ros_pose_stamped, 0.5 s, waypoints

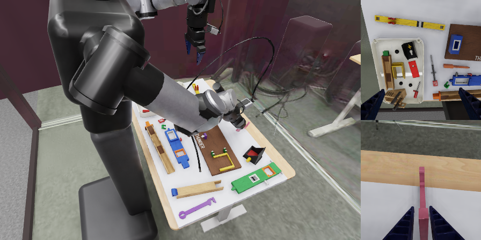R 527 -68 40, 61 8 -79, 12 -99 -1, 23. L 387 210 303, 1 0 -100, 0 -100 0, 103. Camera -19 -605 821, 26 64 -72, 92 -38 0
right_pose: {position: {x: 0.5265, y: -0.0684, z: 0.0405}, orientation: {x: -0.944, y: -0.057, z: -0.325, w: 0.024}}
right_gripper: {position: 0.0232}
left_pose: {position: {x: 0.3867, y: 0.2100, z: 0.3031}, orientation: {x: -1.000, y: 0.002, z: -0.004, w: 0.001}}
left_gripper: {position: 0.1034}

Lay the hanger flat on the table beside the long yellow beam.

right_pose: {position: {x: 0.5262, y: -0.0691, z: 0.0404}, orientation: {x: -0.944, y: -0.056, z: -0.324, w: 0.024}}
right_gripper: {position: 0.0000}
left_pose: {position: {x: 0.3867, y: 0.2098, z: 0.3032}, orientation: {x: -1.000, y: 0.003, z: -0.004, w: 0.002}}
